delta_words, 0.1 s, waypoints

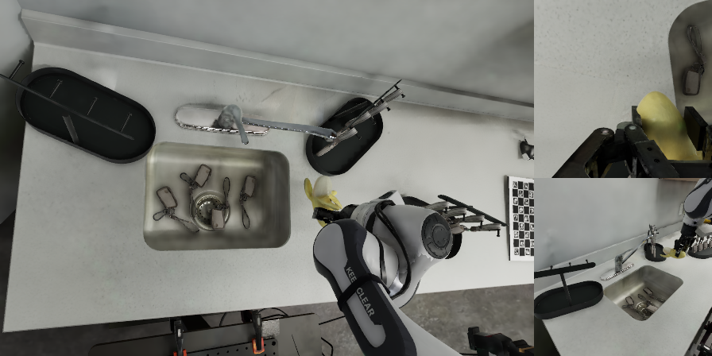R 436 743 48, 1 99 13, -97 -2 22, 44. Camera 1018, 35 92 17, 93 -36 0

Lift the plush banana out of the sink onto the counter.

R right 46 down 57 near 10 tipnear 1 cw 24 tipright 1 close 39
